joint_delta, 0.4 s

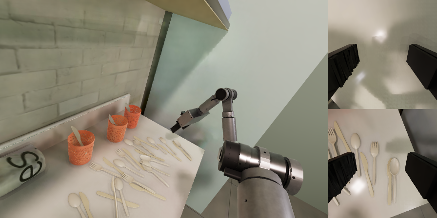R joints 106 -42 -19 -103 53 119 -7, 559 -656 126, 41 -2 -91, -5 -100 0, 72. L joints 7 106 -132 -113 86 147 -23, 409 448 41, -27 3 -96, 96 -5 -27, 72. Base. Head -47 36. Camera 240 -30 574, 52 -72 -47, -67 -68 29

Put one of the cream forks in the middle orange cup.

R500500500500500500500495 L500500500500500500500499 B500500500 E488500
